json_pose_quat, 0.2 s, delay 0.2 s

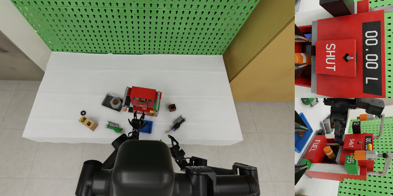R 249 -136 207, 81 55 -17, 56 -83 0, 55. L 430 48 197, 96 -10 -26, -10 -99 -1, 38. Camera 70 -6 1249, 42 0 -91, 5 -100 2
{"right": {"position": [0.249, -0.136, 0.207], "rotation": [0.189, -0.732, -0.226, -0.614], "gripper": 0.055}, "left": {"position": [0.430, 0.048, 0.197], "rotation": [0.029, 0.792, -0.043, 0.609], "gripper": 0.038}}

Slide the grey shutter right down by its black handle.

{"left": {"position": [0.463, 0.047, 0.190], "rotation": [0.030, 0.791, -0.047, 0.609], "gripper": 0.040}}
